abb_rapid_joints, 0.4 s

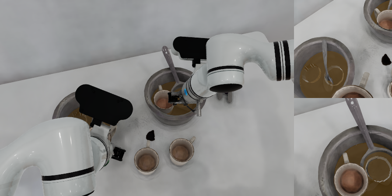R joints 72 85 -155 -80 65 60 -268, 420 -121 134, 31 2 -95, -21 -97 -9, 24. L joints -64 -81 143 117 -52 -81 -60, 328 96 198, 35 -9 -93, -58 -80 -14, 6. Camera 118 62 801, 45 -13 -88, -27 -96 0
T_ROB_R: MoveAbsJ [72.1,85.5,-155.1,-80.0,65.0,59.8,-267.6], vmax, fine, tool0;
T_ROB_R: g_MoveTo 24.1;
T_ROB_L: MoveAbsJ [-64.3,-81.4,142.7,116.9,-52.3,-81.4,-59.6], vmax, fine, tool0;
T_ROB_L: g_MoveTo 6.2;

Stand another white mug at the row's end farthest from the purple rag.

T_ROB_R: MoveAbsJ [72.1,85.6,-155.1,-79.9,65.0,59.7,-267.8], vmax, fine, tool0;
T_ROB_R: g_MoveTo 24.2;
T_ROB_L: MoveAbsJ [-57.1,-95.6,158.7,110.0,-32.1,-76.5,-68.4], vmax, fine, tool0;
T_ROB_L: g_MoveTo 0.0;
